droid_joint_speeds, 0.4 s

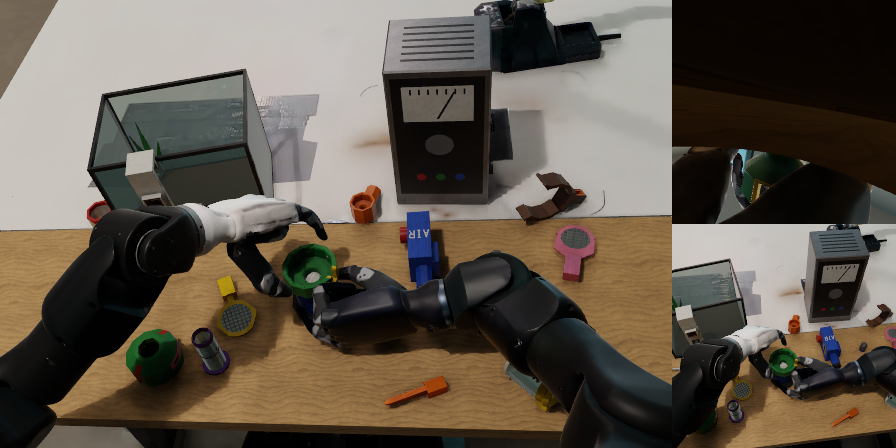R joints -51 -20 64 45 -133 23 -68, 451 21 25, 55 76 -35, -83 52 -19, 49, tips -18 68 182, -20 138 190, -26 87 129, -44 91 126, -64 96 121. L joints -38 15 -28 -8 54 30 -58, 457 36 69, -14 -45 -88, 95 -31 1, 74, tips 9 81 159, 8 176 161, 19 114 109, 37 109 105, 54 114 103. Camera 12 -189 710, 60 23 -76, 19 -97 -14

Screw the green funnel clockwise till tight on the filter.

[0.00, 0.00, 0.00, 0.00, 0.00, 0.00, 0.00, 1.00, 0.000, 0.000, 0.000, 0.000, 0.000, 0.000, 0.000, 0.000, 0.000, 0.000, 0.000, 0.000, 0.000, 0.000, 0.000, 0.20, -0.46, 0.36, -0.12, 0.87, 0.01, -0.36, 0.00, 0.000, 0.000, 0.000, 0.000, 0.000, 0.000, 0.000, 0.000, 0.000, 0.000, 0.000, 0.000, 0.000, 0.000, 0.000]
